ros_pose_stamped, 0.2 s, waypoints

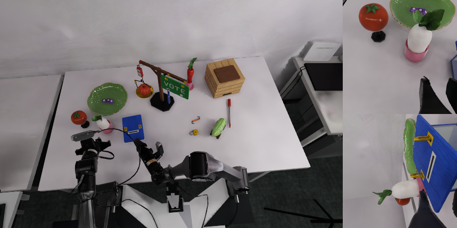R 226 169 93, 86 49 -16, -16 -4 -99, 31. L 208 342 204, 73 17 -66, 22 -98 -2, 23. Camera -148 1 1034, 49 -1 -87, -7 -100 -3
right_pose: {position: {x: 0.2260, y: 0.1694, z: 0.0928}, orientation: {x: -0.649, y: 0.399, z: -0.310, w: 0.569}}
right_gripper: {position: 0.0314}
left_pose: {position: {x: 0.2080, y: 0.3420, z: 0.2042}, orientation: {x: -0.906, y: -0.097, z: -0.408, w: 0.053}}
left_gripper: {position: 0.0228}

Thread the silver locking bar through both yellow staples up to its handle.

right_pose: {position: {x: 0.2329, y: 0.1337, z: 0.1308}, orientation: {x: -0.672, y: 0.378, z: -0.299, w: 0.562}}
right_gripper: {position: 0.0227}
left_pose: {position: {x: 0.2080, y: 0.3419, z: 0.2042}, orientation: {x: -0.906, y: -0.097, z: -0.408, w: 0.052}}
left_gripper: {position: 0.0238}
